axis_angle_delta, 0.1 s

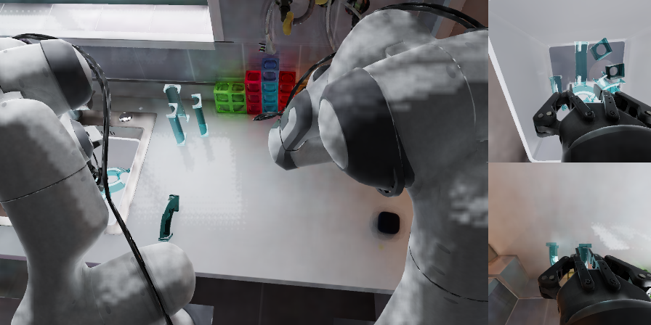R 498 -77 252, 23 3 -97, -1 100 3, 23. L 411 562 105, -7 1 -100, 11 99 0, 54. Camera -106 -12 1117, 53 11 -84, 10 -99 -6

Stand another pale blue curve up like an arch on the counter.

right position: -0.1 0.0 -0.9; rotation: -0.99 0.16 -0.01 0.9; gripper: 0.0
left position: -1.2 0.3 -1.9; rotation: 0.08 -0.09 0.99 0.8; gripper: 5.5
